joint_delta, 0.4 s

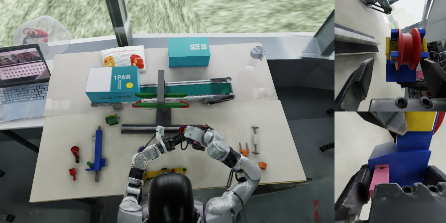R joints -62 -55 40 -16 21 68 46, 322 -116 71, 33 27 -91, 91 -36 22, 60. L joints -36 11 -7 16 -73 49 -11, 337 -60 78, 44 -89 -10, -32 -26 91, 64. Camera -30 8 1063, 45 0 -90, -3 -100 -2

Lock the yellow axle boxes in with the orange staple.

R543530397562553478491460 L599568540344456540523501
